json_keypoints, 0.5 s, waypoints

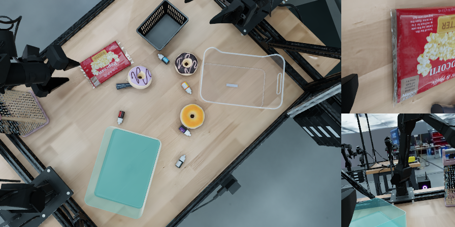R 32 -225 247, 3 98 18, 99 0 -16, 80. L 227 130 68, -15 -56 -81, -15 -80 58, 80. Camera -127 25 699, 6 -6 -100, -68 -73 1
{"right": {"points": [28.2, -342.9, 225.5, -17.6, -225.0, 255.4, 80.9, -224.9, 239.3]}, "left": {"points": [244.4, 197.5, 165.2, 219.5, 90.0, 96.6, 234.1, 169.8, 38.6]}}

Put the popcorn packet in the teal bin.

{"right": {"points": [28.2, -342.9, 225.7, -17.5, -225.0, 255.6, 81.0, -224.9, 239.5]}, "left": {"points": [239.6, 196.1, 147.4, 218.1, 100.2, 70.2, 227.6, 156.1, 29.6]}}
